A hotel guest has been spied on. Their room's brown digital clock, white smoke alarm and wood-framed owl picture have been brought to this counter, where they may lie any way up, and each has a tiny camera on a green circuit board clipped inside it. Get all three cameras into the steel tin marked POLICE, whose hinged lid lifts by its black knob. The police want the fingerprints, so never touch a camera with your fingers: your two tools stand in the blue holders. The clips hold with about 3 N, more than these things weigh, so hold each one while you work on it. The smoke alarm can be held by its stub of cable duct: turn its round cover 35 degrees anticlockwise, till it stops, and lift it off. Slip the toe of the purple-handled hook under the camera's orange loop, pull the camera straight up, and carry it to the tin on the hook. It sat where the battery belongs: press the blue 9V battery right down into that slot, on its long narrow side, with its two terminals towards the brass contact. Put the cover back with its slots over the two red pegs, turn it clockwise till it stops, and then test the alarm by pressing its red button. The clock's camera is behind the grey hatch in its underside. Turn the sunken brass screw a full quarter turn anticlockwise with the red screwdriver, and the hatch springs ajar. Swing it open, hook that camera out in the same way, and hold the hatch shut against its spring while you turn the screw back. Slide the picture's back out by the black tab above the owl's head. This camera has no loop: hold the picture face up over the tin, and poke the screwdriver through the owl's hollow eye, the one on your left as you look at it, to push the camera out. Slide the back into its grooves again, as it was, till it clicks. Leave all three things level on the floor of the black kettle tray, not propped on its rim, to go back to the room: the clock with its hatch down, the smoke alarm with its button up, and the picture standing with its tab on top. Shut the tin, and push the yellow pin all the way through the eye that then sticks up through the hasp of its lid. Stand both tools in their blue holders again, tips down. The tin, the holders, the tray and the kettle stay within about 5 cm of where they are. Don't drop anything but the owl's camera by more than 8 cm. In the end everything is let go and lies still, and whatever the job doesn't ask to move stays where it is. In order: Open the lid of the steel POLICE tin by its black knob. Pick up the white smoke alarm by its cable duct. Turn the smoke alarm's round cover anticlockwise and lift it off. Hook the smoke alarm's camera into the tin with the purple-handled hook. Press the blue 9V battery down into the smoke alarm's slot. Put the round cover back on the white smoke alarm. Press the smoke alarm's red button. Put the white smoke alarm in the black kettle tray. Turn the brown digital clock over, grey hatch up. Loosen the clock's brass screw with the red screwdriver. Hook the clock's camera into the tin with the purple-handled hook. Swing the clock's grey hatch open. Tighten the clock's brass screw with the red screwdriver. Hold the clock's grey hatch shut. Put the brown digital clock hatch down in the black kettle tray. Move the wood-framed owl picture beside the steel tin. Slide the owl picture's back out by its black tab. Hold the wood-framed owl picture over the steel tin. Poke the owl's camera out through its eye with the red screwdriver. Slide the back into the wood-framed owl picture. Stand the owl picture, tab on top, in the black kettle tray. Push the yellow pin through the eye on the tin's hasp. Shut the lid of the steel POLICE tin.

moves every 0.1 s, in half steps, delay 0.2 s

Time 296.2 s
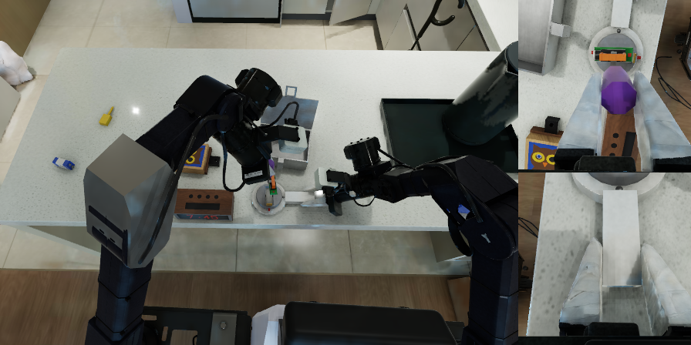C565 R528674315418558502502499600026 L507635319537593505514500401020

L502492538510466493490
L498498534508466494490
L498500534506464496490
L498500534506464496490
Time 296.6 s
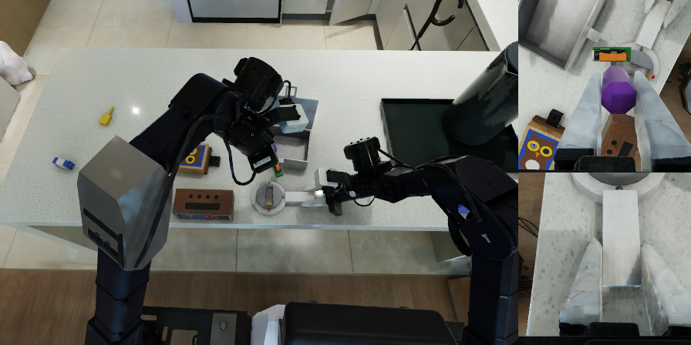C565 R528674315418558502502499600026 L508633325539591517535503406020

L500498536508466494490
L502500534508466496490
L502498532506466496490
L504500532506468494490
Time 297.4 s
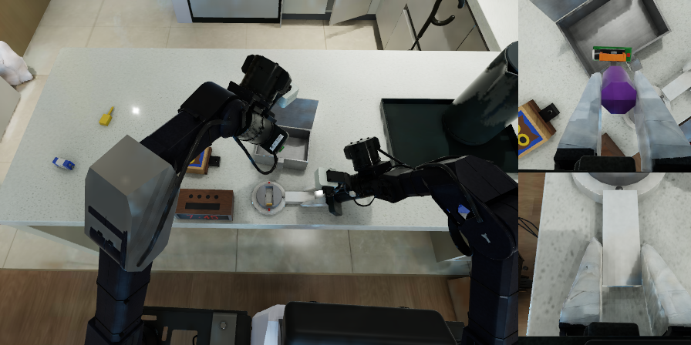C565 R528674315418558502502499600026 L508634338530586541577503436020

L506502536508466494490
L504510536508466496490
L504516534506468496490
L503514522504482498490
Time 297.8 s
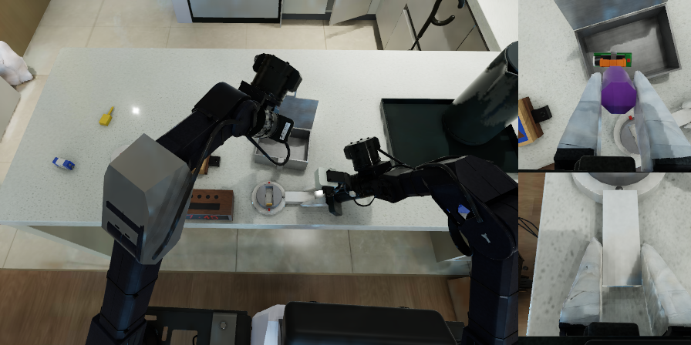C565 R528674315418558502502499600026 L509634345522583551591501458020

L503516516504488500490
L501514514504488500490
L501516510502490498490
L501518510500490500490
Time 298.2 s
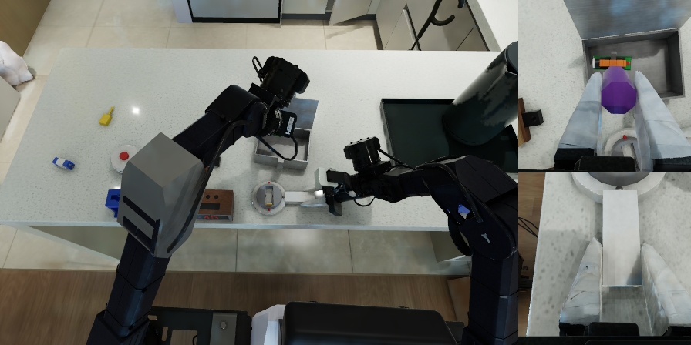C565 R528674315418558502502499600026 L509637350516581556596500472020

L499516510502490500490
L501516510502492500490
L501512510502492500490
L498508508502494500490
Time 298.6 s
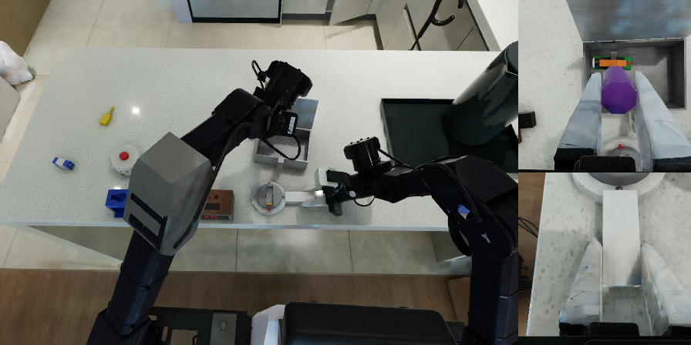C565 R528674315418558502502499600026 L510640351514581557598499478020

L500508504
hold
hold
L498496502
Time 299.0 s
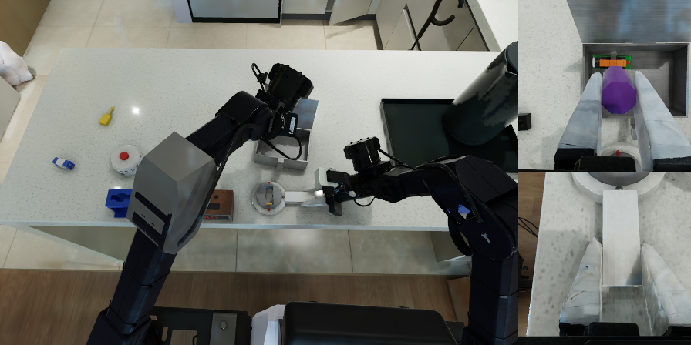C565 R528674315418558502502499600026 L510642352512581558598499480020

L498496502
L498496502
hold
hold
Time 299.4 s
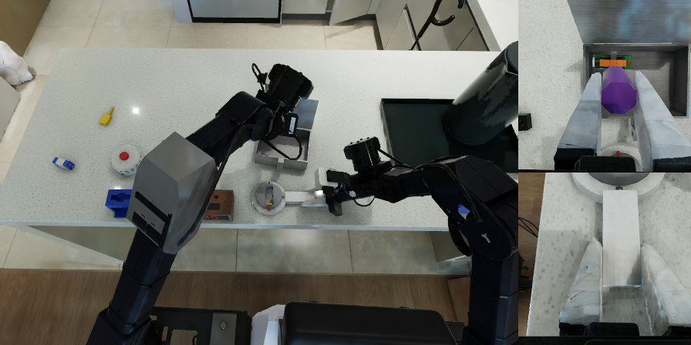C565 R528674315418558502502499600026 L510642352512580558598499481020

L496512502
L494526502502498500490
L492540500
L494542498
L496534500
L496526500
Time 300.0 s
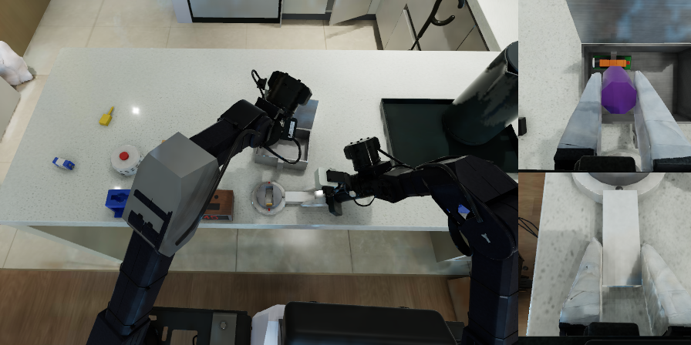C565 R528674315418558502502499600026 L510646352512580559598499481020

L496522502
L496522500
L496520502
L496516502
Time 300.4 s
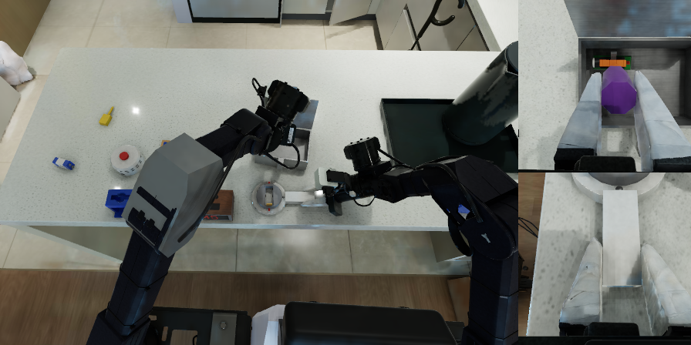C565 R528674315418558502502499600026 L510651352512580559598499481020

L496516502
L496518502
L494520502
L494516502
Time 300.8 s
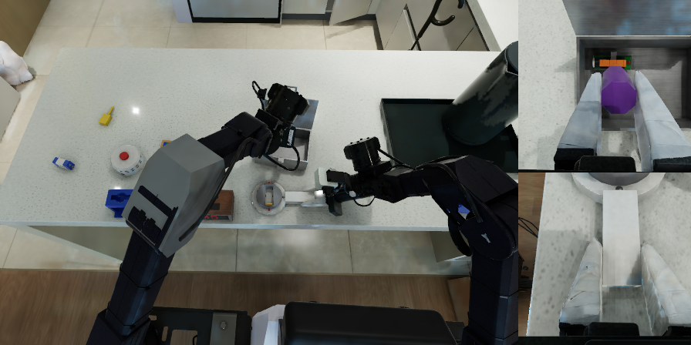C565 R528674315418558502502499600026 L510653352513579560598499481020

L494512502
L496508502
L496508502
L494508502
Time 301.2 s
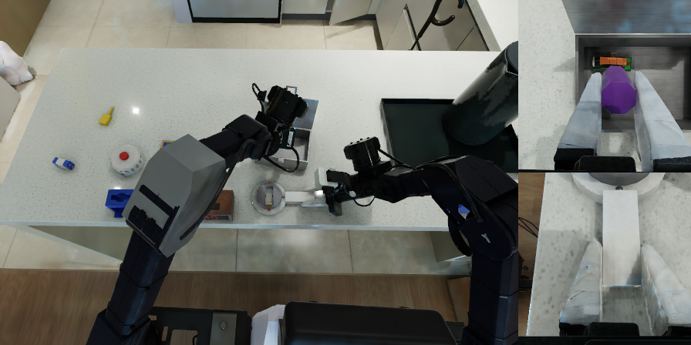C565 R528674315418558502502499600026 L510654352512579560598499481020

L494510502
L496506502
L498504500
hold
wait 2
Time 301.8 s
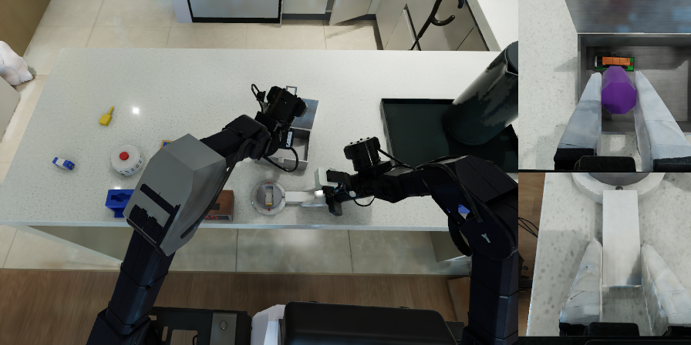C565 R528674315418558502502499600026 L509655352512580559598499482020

L499504490
L499506478
L500506472
L500508472498504502490
L503494480
L503480488
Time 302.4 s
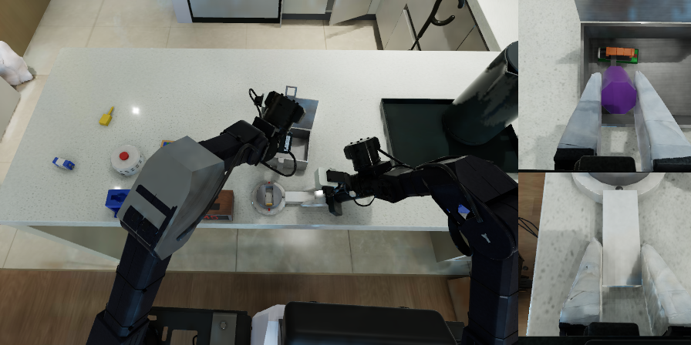C565 R528674315418558502502499600026 L508656350512580559598499482020

L506454496
L510432499
L510446501506500496490
L510470499506500496490
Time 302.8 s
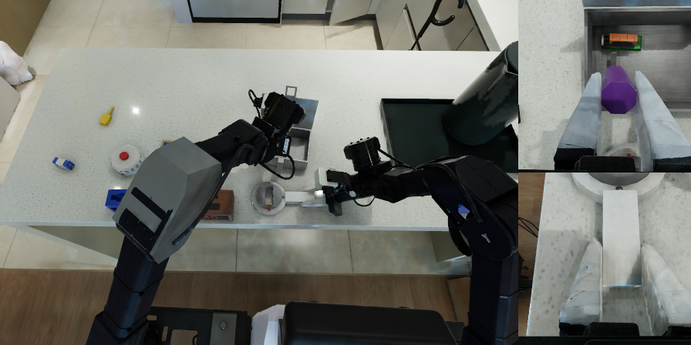C565 R528674315418558502502499600026 L507653347510582557598501481020

L506494496
L506500496
L506500496
L506498496
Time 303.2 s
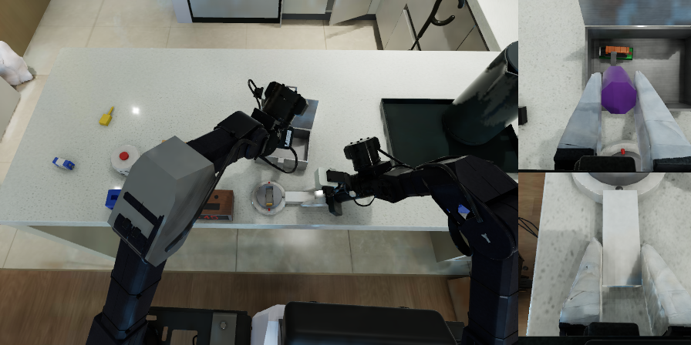C565 R528674315418558502502499600026 L508647348512580559598499481020

L504498498
hold
hold
hold
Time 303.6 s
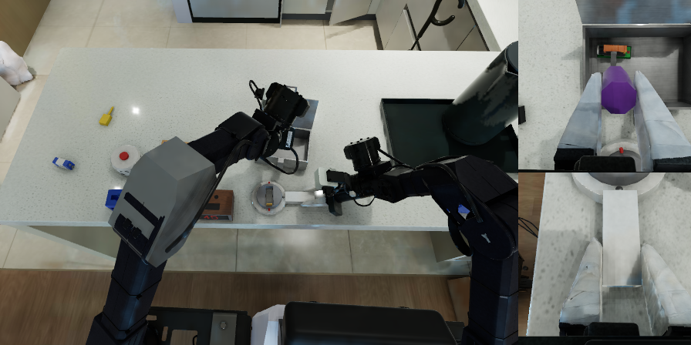C565 R528674315418558502502499600026 L508647348512580559598499481020

L475480492498486498490
L449462483496472496490
L435450478496468496490
L433448478498466494490
L451468489500476496490
L449480487498476498490
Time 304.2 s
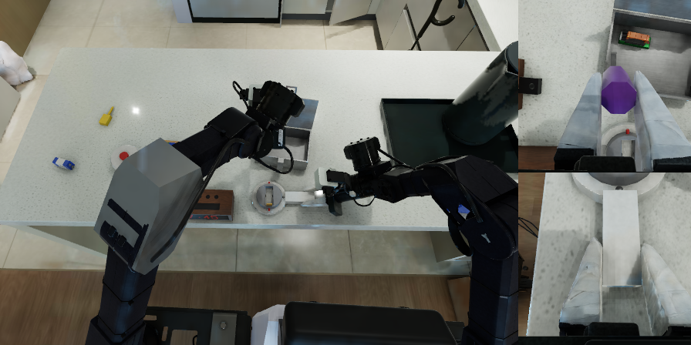C565 R528674315418558502502499600026 L498641343502582557600497502020

L439486480496468496490
L424488475494462496490
L424486477496462496490
L424488475494462496490
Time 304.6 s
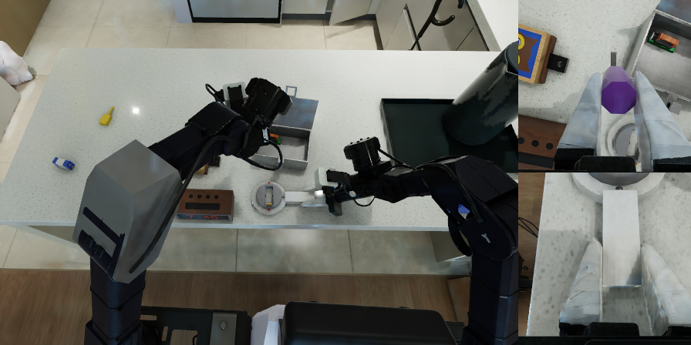C565 R528674315418558502502499600026 L490638340494583555598494520020

L424490475494462496490
L422490475494462496490
L424488475496462496490
L424490475496462496490
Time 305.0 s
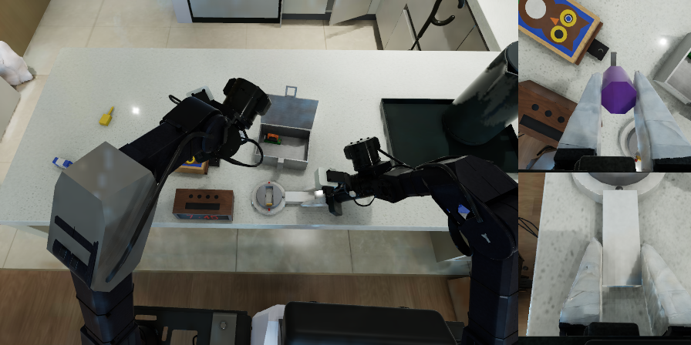C565 R528674315418558502502499600026 L476637335483586549589492545020

L424490473494464496490
L424490473494462496490
L424488473494462496490
L426490473494462496490
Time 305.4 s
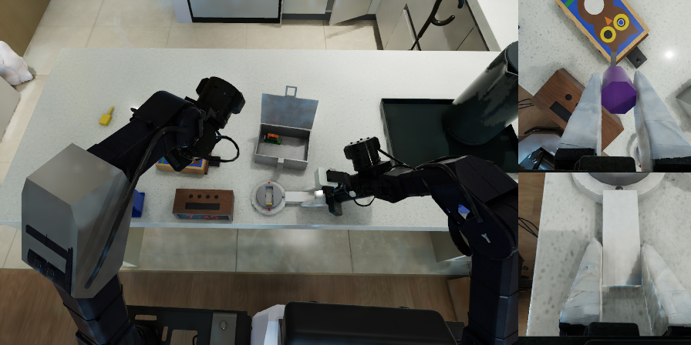C565 R528674315418558502502499600026 L463635329473588540574492567020

L424490473494460496490
L426490473496460494490
L426488475496462494490
L426488473496462494490
